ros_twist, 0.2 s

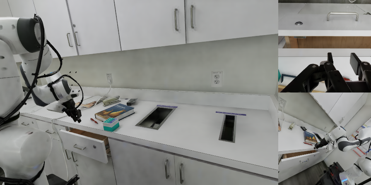R 456 316 76, 25 0 -97, 2 100 1, 36. Camera -157 -551 497, 82 50 -28, 48 -87 -12

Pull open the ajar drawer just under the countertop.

twist: {linear: {x: 0.007, y: 0.039, z: -0.017}, angular: {x: 0.00, y: 0.00, z: 0.00}}
gripper: {position: 0.036}
